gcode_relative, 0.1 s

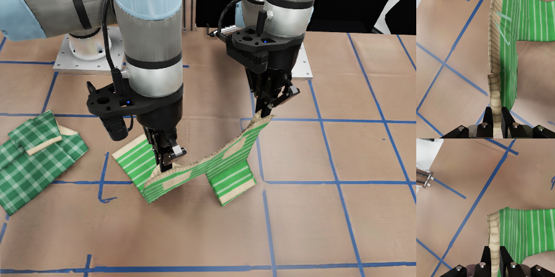R 639 -38 330, 30 1 -95, -82 -51 -26, 12. L 518 165 338, 30 0 -95, -81 -53 -26, 11. Camera 860 6 810, -50 7 -86, 3 100 7

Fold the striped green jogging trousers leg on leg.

T1 G91 G1 X1.5 Y-2.4 Z4.5 A0.3 B-0.6 C-0.7 S0.0
T2 G91 G1 X4.0 Y-1.2 Z4.1 A0.2 B-0.6 C-0.7 S0.3
